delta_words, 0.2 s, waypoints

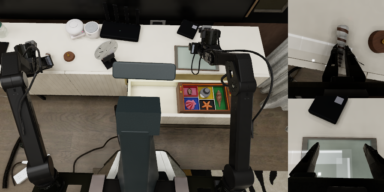R 278 847 591, 3 67 75, 100 0 -4, 90. L -477 889 524, -3 77 64, 97 -14 21, 14. Camera 1069, 1 93 36, 100 -1 0

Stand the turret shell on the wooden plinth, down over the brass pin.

R right 0 tipaway 0 open 1 L right 4 up 65 away 11 tipaway 2 ccw 2 tipright 8 close 5
